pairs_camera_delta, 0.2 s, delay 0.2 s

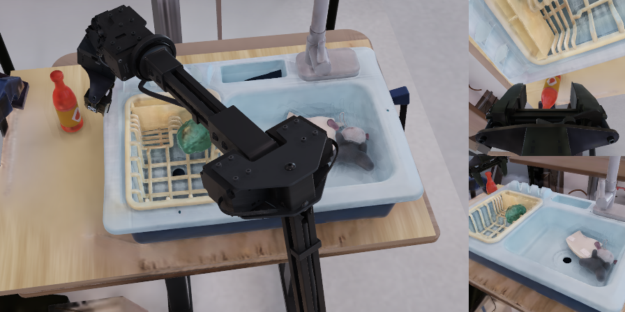R -161 -90 833, -21 31 93, -39 84 -37, 55. Camera 722, 0 -60 -80

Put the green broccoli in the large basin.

position x=+63 y=+11 z=-23 rotation rx=+2.6 ry=+0.1 rz=-14.8 grip=+1
